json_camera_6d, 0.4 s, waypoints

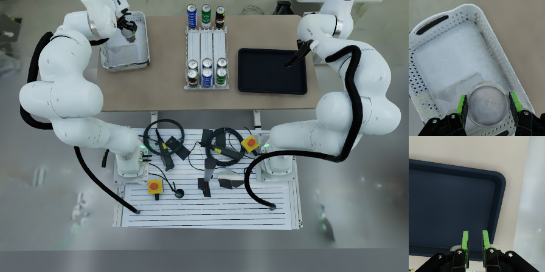R 501 -423 1135, 0 25 97, 100 -8 3, 19. L -390 -543 1150, 9 -6 99, 96 27 -7, 65. Camera 1151, 0 -24 -97
{"right": {"position": [0.501, -0.423, 1.135], "rotation": [-0.088, -0.965, 0.245, 0.996, -0.085, 0.026], "gripper": 0.019}, "left": {"position": [-0.390, -0.543, 1.150], "rotation": [0.260, -0.962, -0.084, 0.962, 0.266, -0.069], "gripper": 0.065}}

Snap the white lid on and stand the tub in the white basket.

{"right": {"position": [0.501, -0.423, 1.135], "rotation": [-0.089, -0.965, 0.245, 0.996, -0.085, 0.026], "gripper": 0.019}, "left": {"position": [-0.416, -0.539, 1.199], "rotation": [0.232, -0.969, -0.080, 0.969, 0.237, -0.064], "gripper": 0.025}}
